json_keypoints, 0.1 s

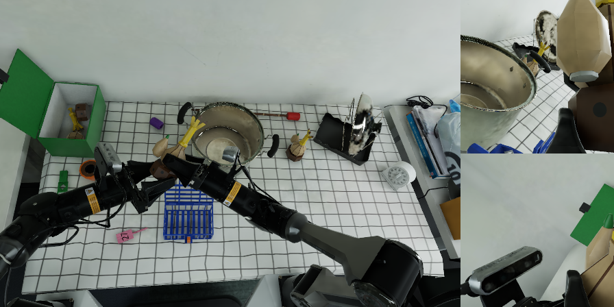R 274 15 302, 55 83 11, 55 -26 -80, 46. L 249 38 276, 38 -91 -15, -81 -41 43, 54. Camera -1 12 864, 44 -19 -88, -10 -98 16
{"right": {"points": [208.5, -84.6, 288.6, 255.9, 23.4, 328.3, 292.3, 6.4, 275.5]}, "left": {"points": [202.9, 147.2, 294.5, 219.0, 22.7, 291.8, 278.3, 52.8, 260.2]}}

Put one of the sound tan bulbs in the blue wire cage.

{"right": {"points": [207.5, -84.0, 289.0, 267.5, 18.1, 310.6, 278.7, 13.0, 294.5]}, "left": {"points": [196.2, 149.3, 282.2, 228.5, 33.0, 271.6, 255.4, 46.7, 256.8]}}
